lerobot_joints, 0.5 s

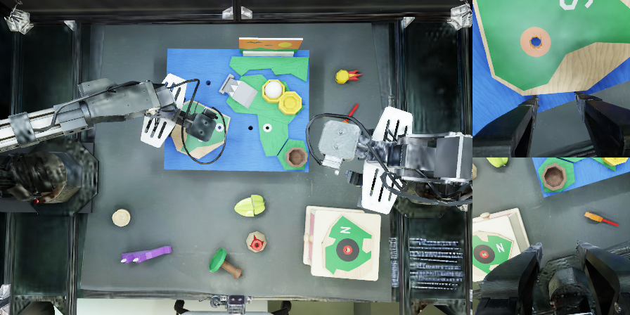R joints -8 -25 12 0 90 9, 29 -208 291, 3 20 -98, 96 -27 -2, 34. L joints 22 3 20 2 67 43, 144 159 104, 2 3 -100, -93 38 0, 35. Camera 6 -14 861, 5 2 -100, 0 -100 -2
{"right_j1.pos": -7.8, "right_j2.pos": -25.3, "right_j3.pos": 12.4, "right_j4.pos": 0.5, "right_j5.pos": 89.8, "right_j6.pos": 8.8, "right_grip.pos": 57, "left_j1.pos": 22.1, "left_j2.pos": 3.3, "left_j3.pos": 20.3, "left_j4.pos": 2.4, "left_j5.pos": 67.1, "left_j6.pos": 43.0, "left_grip.pos": 59}

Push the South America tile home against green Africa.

{"right_j1.pos": -7.8, "right_j2.pos": -25.3, "right_j3.pos": 12.4, "right_j4.pos": 0.5, "right_j5.pos": 89.8, "right_j6.pos": 8.8, "right_grip.pos": 57, "left_j1.pos": 20.0, "left_j2.pos": 4.5, "left_j3.pos": 18.6, "left_j4.pos": 2.1, "left_j5.pos": 67.7, "left_j6.pos": 37.3, "left_grip.pos": 60}
